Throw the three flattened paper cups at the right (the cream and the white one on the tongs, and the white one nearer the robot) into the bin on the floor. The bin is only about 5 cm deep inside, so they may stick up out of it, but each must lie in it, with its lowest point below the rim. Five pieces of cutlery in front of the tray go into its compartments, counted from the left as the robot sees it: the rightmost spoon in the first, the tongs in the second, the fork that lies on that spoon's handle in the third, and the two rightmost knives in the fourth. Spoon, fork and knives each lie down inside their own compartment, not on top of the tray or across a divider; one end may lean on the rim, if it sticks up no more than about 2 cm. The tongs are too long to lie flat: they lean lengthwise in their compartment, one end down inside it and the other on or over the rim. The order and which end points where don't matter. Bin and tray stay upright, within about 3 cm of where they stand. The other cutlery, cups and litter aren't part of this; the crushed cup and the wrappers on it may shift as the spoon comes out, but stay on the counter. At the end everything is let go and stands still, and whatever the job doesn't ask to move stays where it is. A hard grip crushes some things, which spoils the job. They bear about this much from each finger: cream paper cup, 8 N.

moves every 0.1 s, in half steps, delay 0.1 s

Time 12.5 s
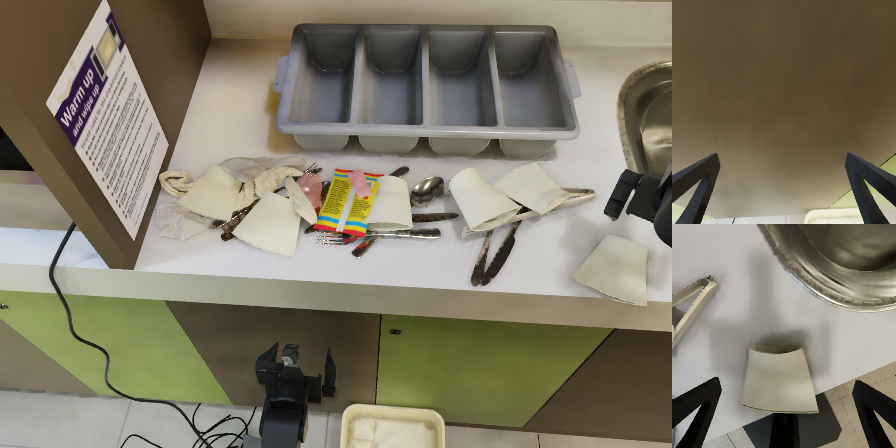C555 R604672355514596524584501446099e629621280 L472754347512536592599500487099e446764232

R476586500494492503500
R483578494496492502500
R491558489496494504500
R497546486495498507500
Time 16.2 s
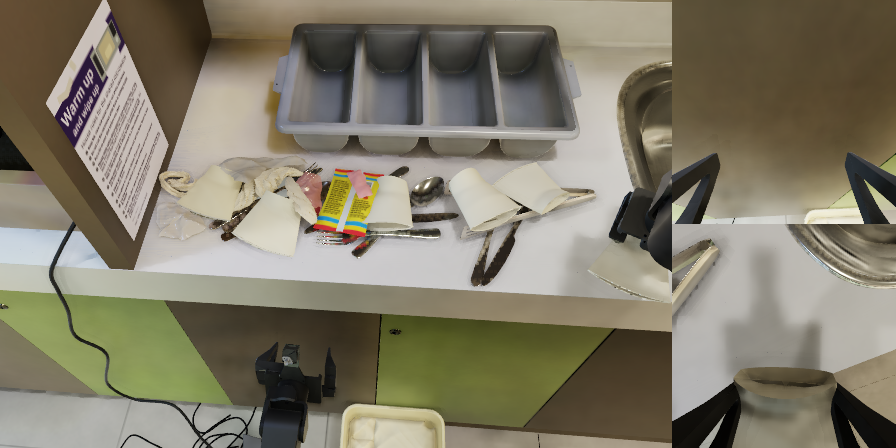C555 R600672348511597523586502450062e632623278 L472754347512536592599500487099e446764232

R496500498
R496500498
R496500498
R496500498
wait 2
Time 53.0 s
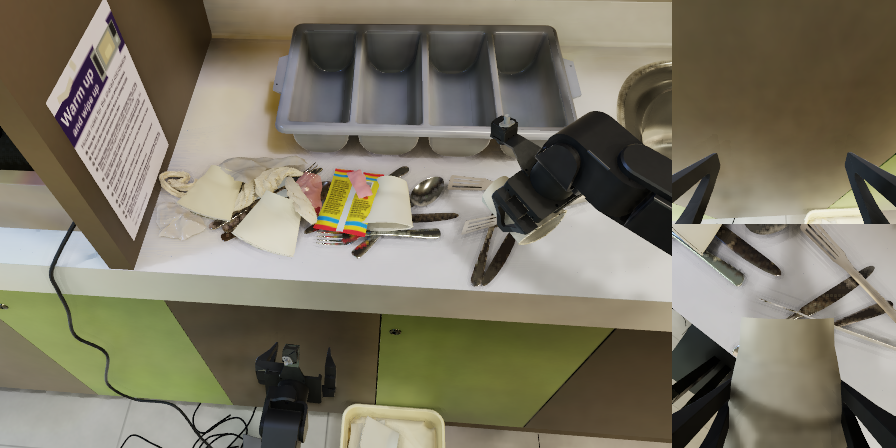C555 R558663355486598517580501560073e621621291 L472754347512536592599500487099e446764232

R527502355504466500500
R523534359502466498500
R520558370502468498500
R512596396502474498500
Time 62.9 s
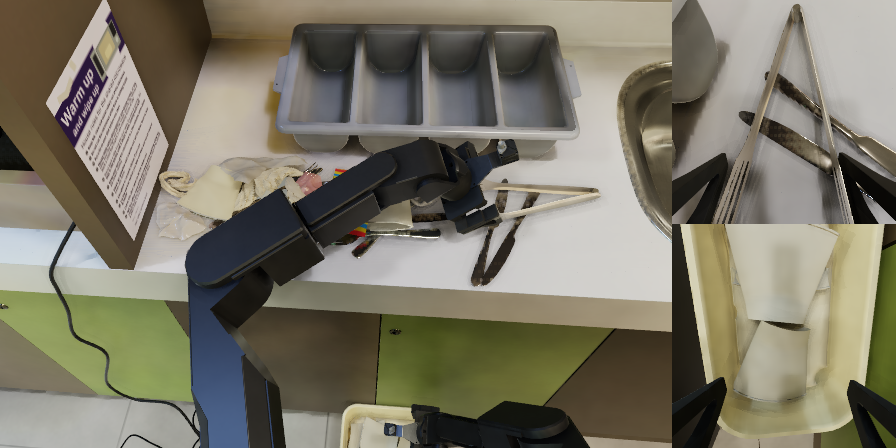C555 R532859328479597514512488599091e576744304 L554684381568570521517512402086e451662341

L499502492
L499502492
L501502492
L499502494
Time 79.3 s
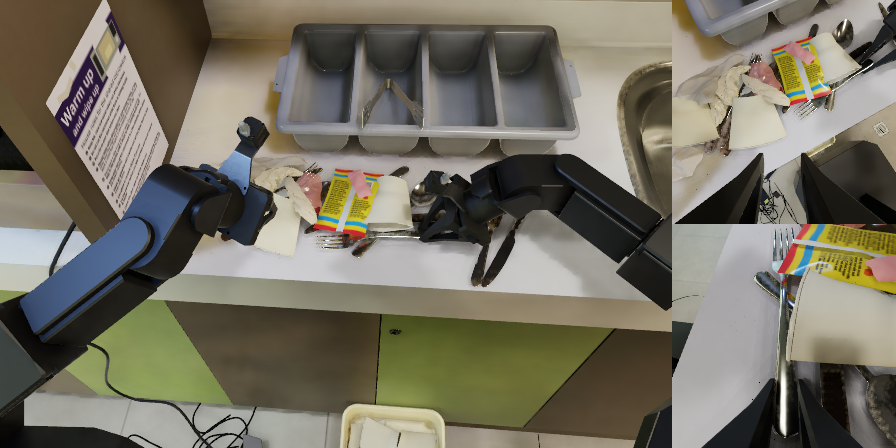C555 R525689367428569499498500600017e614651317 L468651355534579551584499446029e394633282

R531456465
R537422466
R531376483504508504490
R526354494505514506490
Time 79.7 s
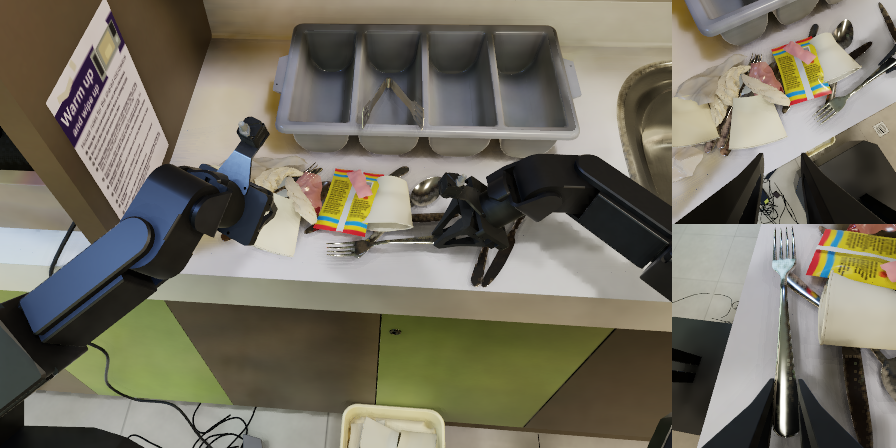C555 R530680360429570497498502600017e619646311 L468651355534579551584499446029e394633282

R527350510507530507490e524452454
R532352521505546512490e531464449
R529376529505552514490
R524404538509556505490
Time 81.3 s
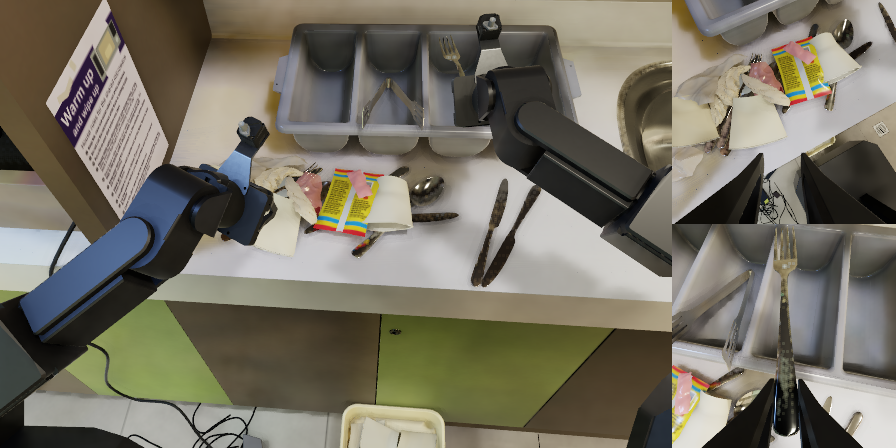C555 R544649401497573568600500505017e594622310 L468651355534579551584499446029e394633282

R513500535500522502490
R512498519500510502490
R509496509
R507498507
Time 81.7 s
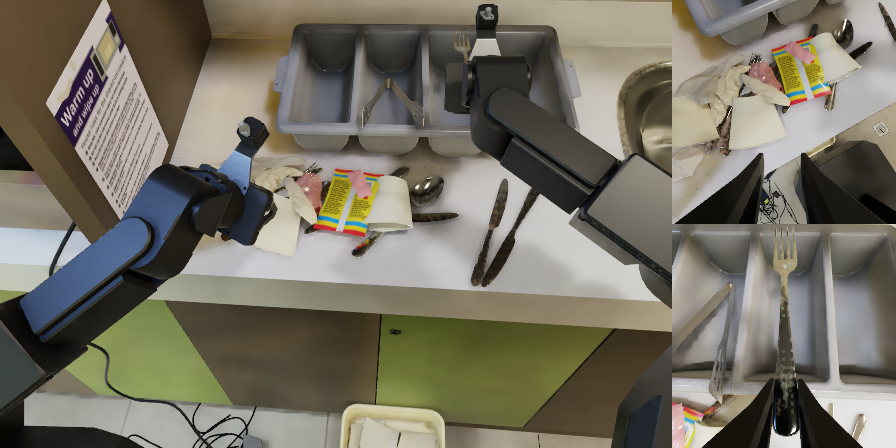C555 R545650406505574567600499494017e586621313 L468651355534579551584499446029e394633282

R507498507
R507496507
R505498508
R502500504
hold
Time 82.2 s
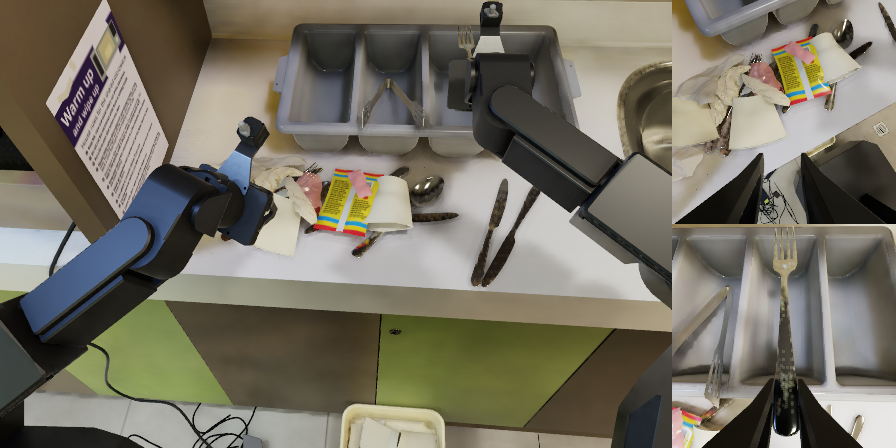C555 R546649407506574568600500492017e586622313 L468651355534579551584499446029e394633282

hold
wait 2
R497514512496500500490
R496526524490502501490
R498546544484504503490
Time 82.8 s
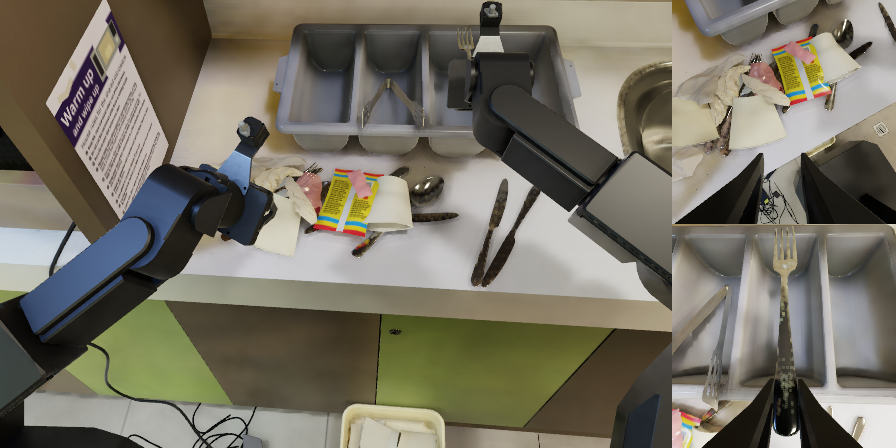C555 R546651408505575566600500492017e585623314 L468651355534579551584499446029e394633282

R501554554482506502490
R511562553480508502490
R514560545482508502490
R515556529484508503490
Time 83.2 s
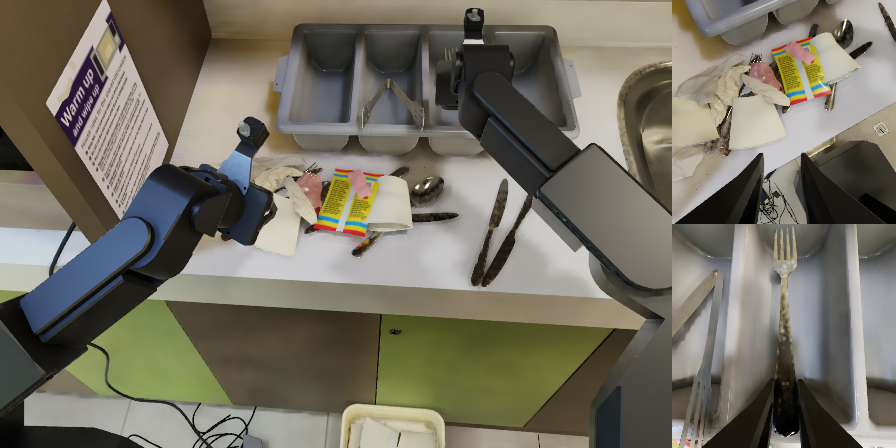C555 R544662416504583555600500492017e575629320 L468651355534579551584499446029e394633282

R514554517486506503490
R509540509492504501490
R504528504
R500518500
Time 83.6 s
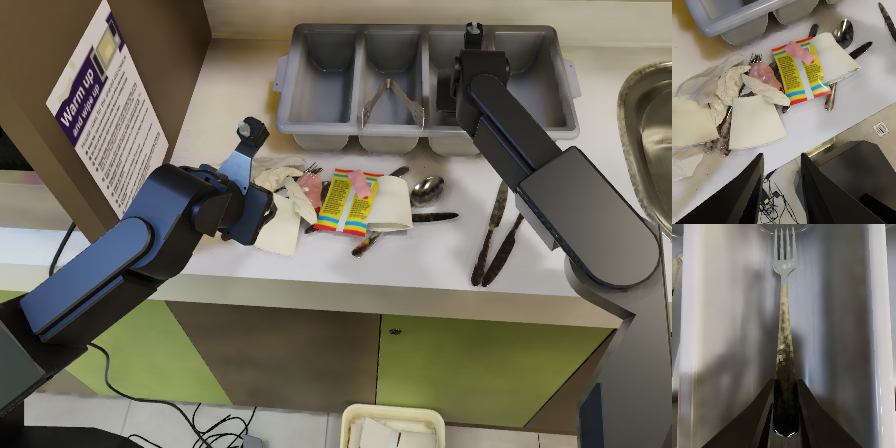C555 R546672419505587548599501489017e571635324 L468651355534579551584499446029e394633282

R498518498
R498516496
R496512496
R500504496
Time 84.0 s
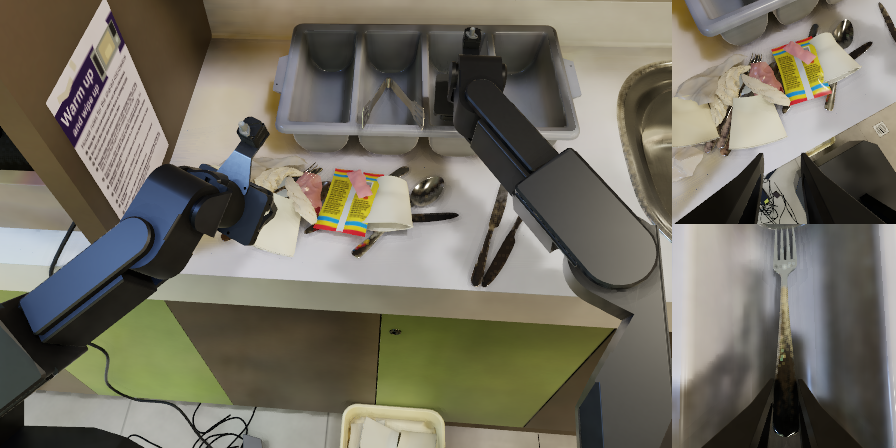C555 R546674420505587549599501488017e571636325 L468651355534579551584499446029e394633282

R500502496
R500502498498498500515
R500502498498498500515
R502502498500500500513
hold
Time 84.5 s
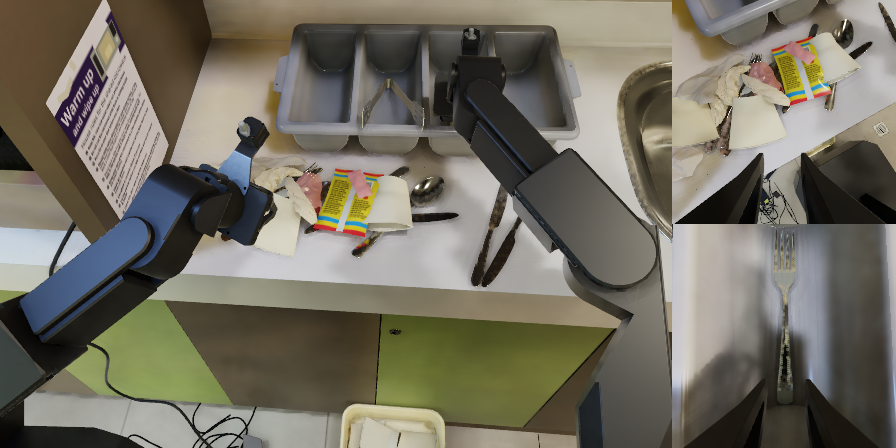C555 R545674419505587548599501489028e571636325 L468651355534579551584499446029e394633282

hold
R506498501
R504498502
R502498502
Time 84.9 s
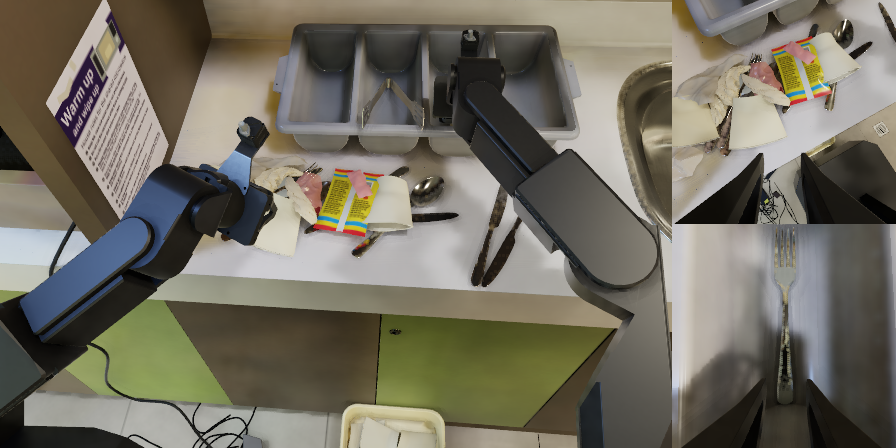C555 R545675419505588548599500489029e571636324 L468651355534579551584499446029e394633282

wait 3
R500480502506500499500
R500460504512500499500
R501424494518500498500
R498394480524498498500
R489414427512496499500
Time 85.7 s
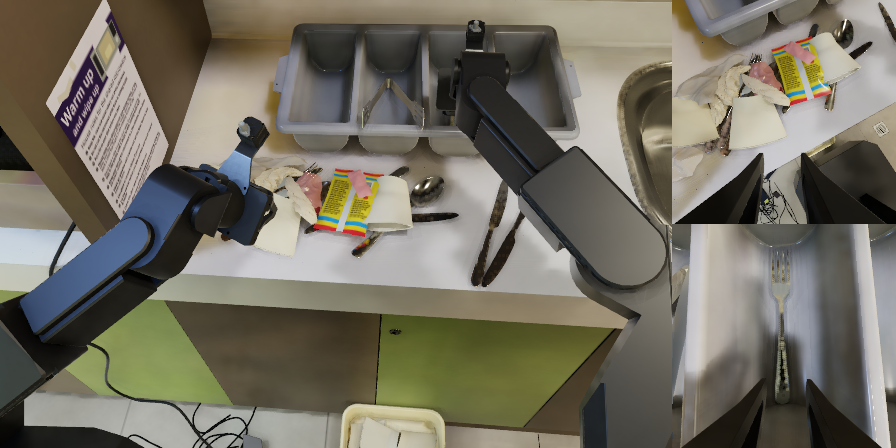C555 R547667419507584555599501487029e573633322 L468651355534579551584499446029e394633282

R479454379496494500500
R477496356486494499500
R480512353486498499500e573470459
R506536365484508499500e567486468
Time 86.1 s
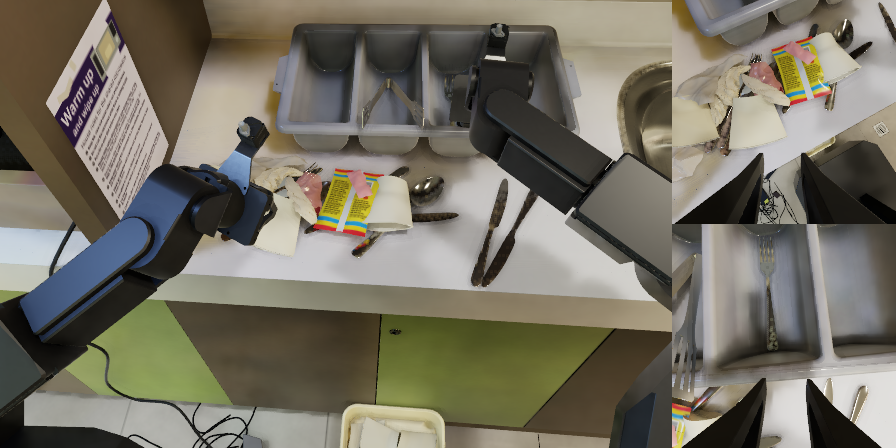C555 R549659398509585552598502481029e587623313 L468651355534579551584499446029e394633282

R533552380484518501500
R551564395482524504500
R553564405484524503500
R538550428488516503500
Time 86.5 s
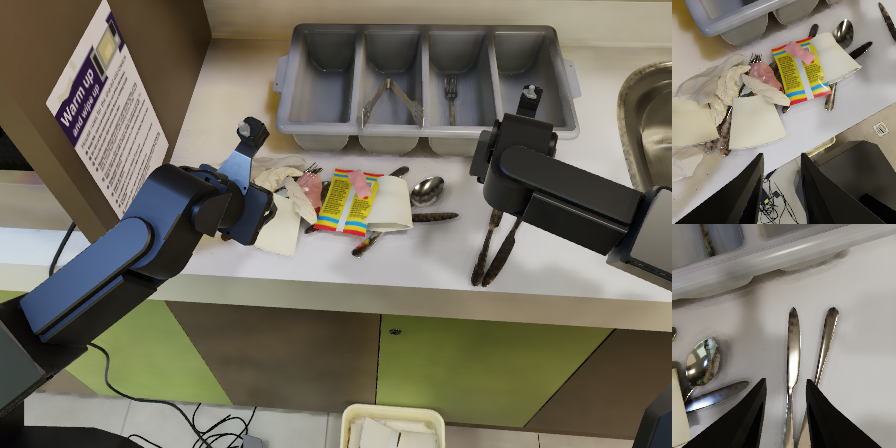C555 R558669376515591539592501462029e599622309 L468651355534579551584499446029e394633282

R521540448490508503500
R504522474494502503500
R504486498506500495500
R498486500
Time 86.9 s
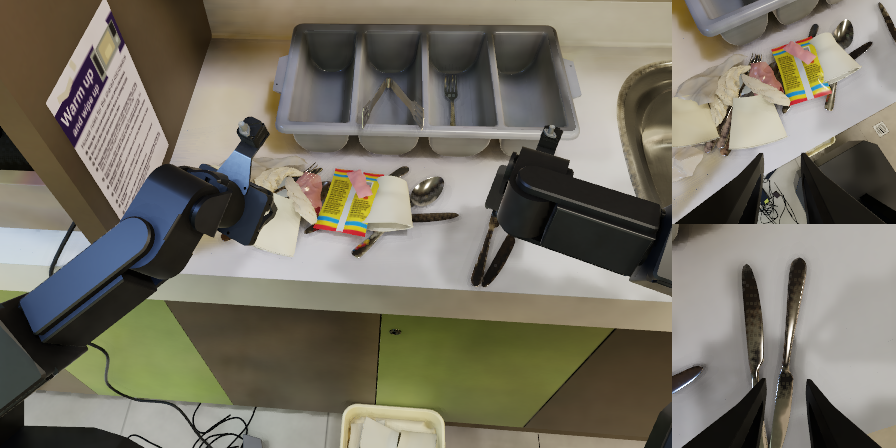C555 R562677367516593532590500456029e604622306 L468651355534579551584499446029e394633282

R498496500
R498496500
R498496500
R498496502
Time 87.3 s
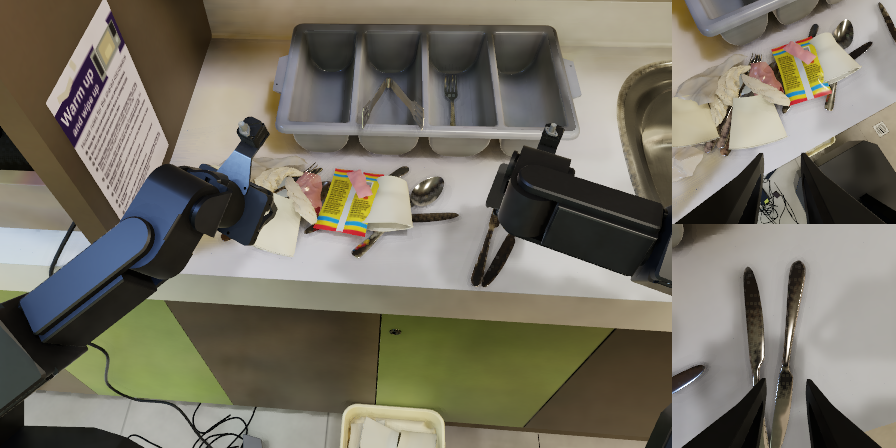C555 R562676367516593532590500456029e604622306 L468651355534579551584499446029e394633282

R498496500
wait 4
R502516504500498500500
R505534506500496500500
R504564504498492500500
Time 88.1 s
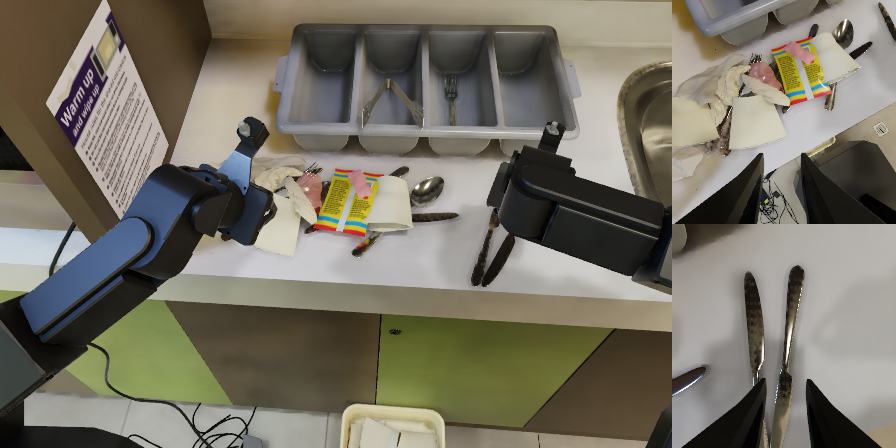C555 R563676368517593534590500456029e605623306 L468651355534579551584499446029e394633282

R506584501496488502500
R503566494496490502500
R497538492498494502500
R491520495
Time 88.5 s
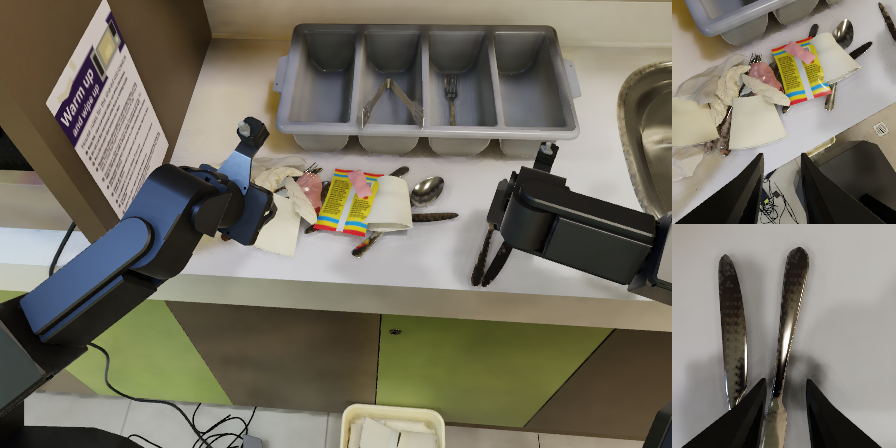C555 R565688369516593533591499458029e609631310 L468651355534579551584499446029e394633282

R491520493
R495524492
R495528490
R495526490
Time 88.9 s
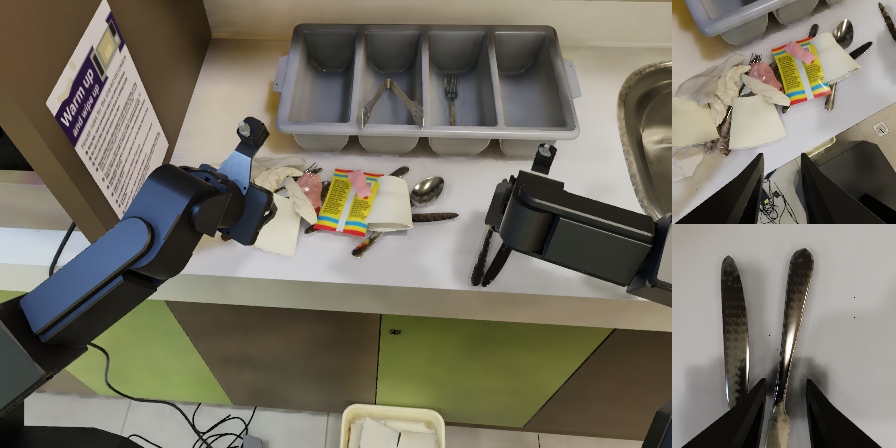C555 R564689370516592535591500459029e609632311 L468651355534579551584499446029e394633282

R495526490
R495524490
R495524490
R495524490
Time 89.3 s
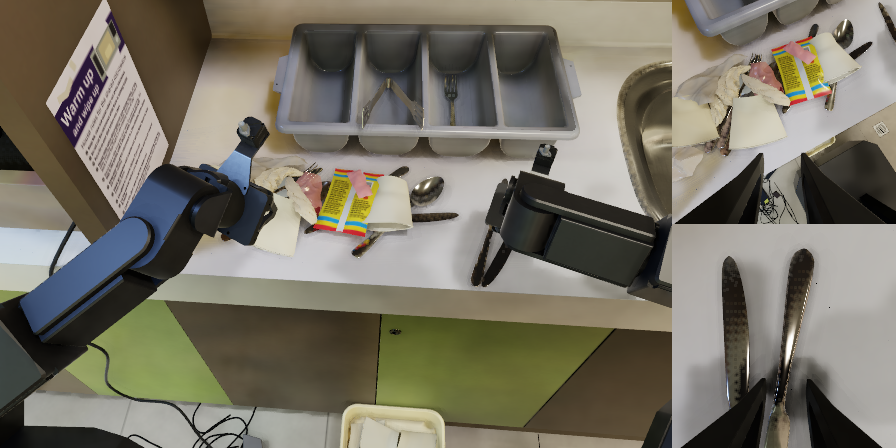C555 R564689370515592536591501459029e610633311 L468651355534579551584499446029e394633282

R495524490
R495524492496498500470
R495524492496498500470
R493524491496498498484
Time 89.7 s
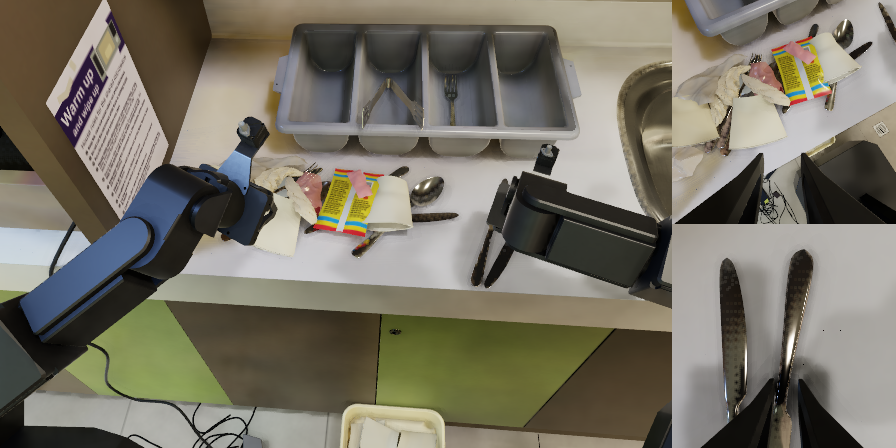C555 R565689370515592536591501458015e610633311 L468651355534579551584499446029e394633282

R491518489496496498489
R491518489494496501489
R493518489496496498489
R493506491
R493494489
R493494491
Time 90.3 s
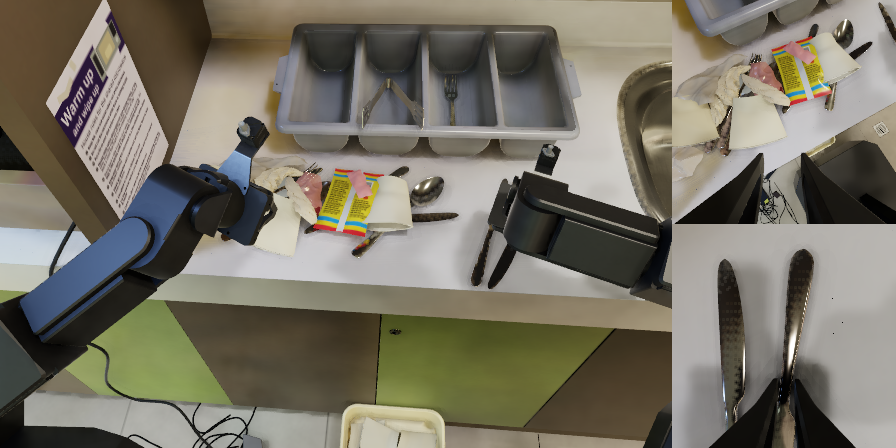C555 R565689369515592535591501459012e610633310 L468651355534579551584499446029e394633282

R495498494
R494498497
R494498497
R492498497
R494498497
R494498497
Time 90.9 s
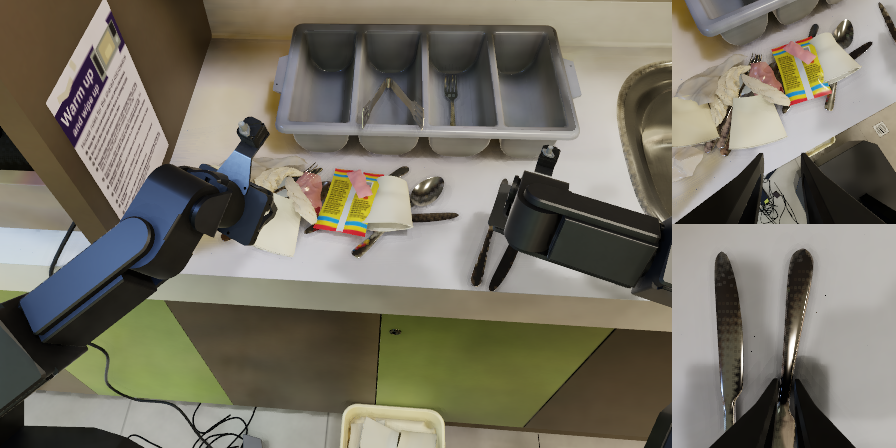C555 R565689369515593534591500459012e610632310 L468651355534579551584499446029e394633282

R496498498
hold
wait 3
R500482500
R500464500
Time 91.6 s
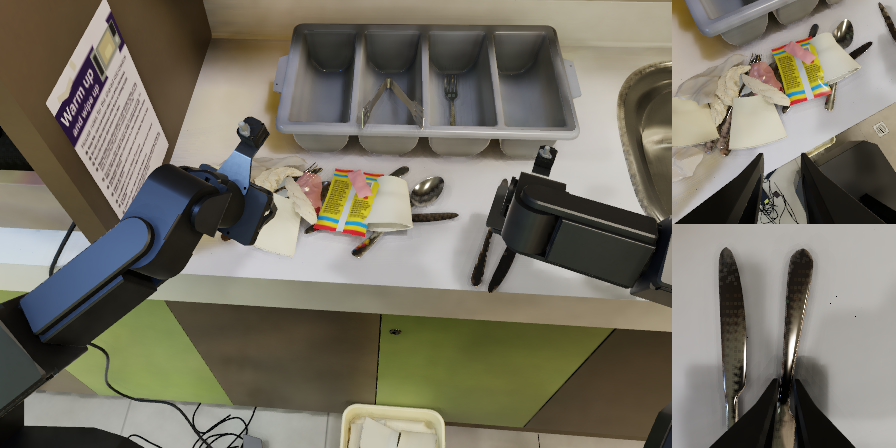C555 R564689368515593534592500460012e609630309 L468651355534579551584499446029e394633282

R502424504
R505398506504500500490e484438457
R515372515514494499490e493436444
R519372512516488499490
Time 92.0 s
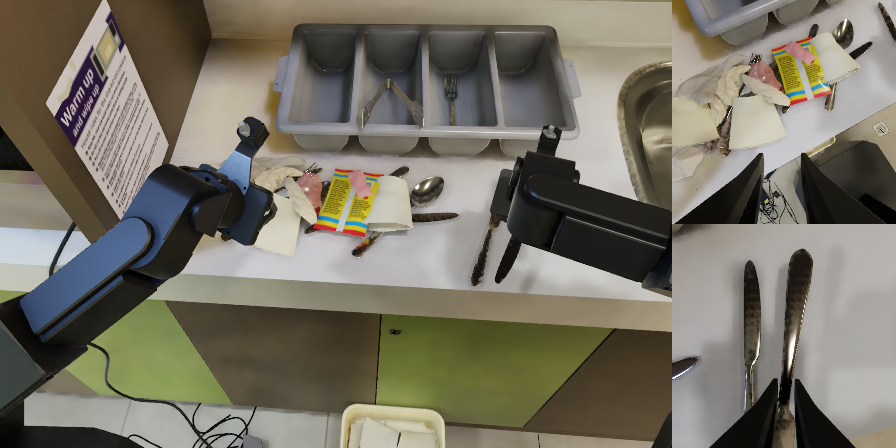C555 R563674367514593534594499465012e606620303 L468651355534579551584499446029e394633282

R534378537520486496490
R545378570528484497490e513482469
R552426606524490502490e519522512
R554468626523492506490
